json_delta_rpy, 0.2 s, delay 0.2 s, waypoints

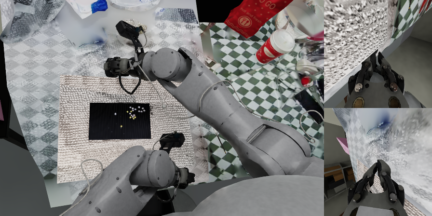R 488 169 20, 30 66 -69, 17 -74 -65, 0. L 132 -66 14, -14 -67 -73, -9 -73 68, 0. Camera 146 207 739, 27 -27 -93, -8 -96 26

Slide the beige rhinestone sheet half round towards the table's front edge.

{"right": {"position": {"x": -3.1, "y": -0.1, "z": -2.2}, "rotation": {"roll": -0.5, "pitch": 0.6, "yaw": -0.2}}, "left": {"position": {"x": 0.0, "y": 0.0, "z": -0.1}, "rotation": {"roll": 0.2, "pitch": -0.2, "yaw": 0.4}}}
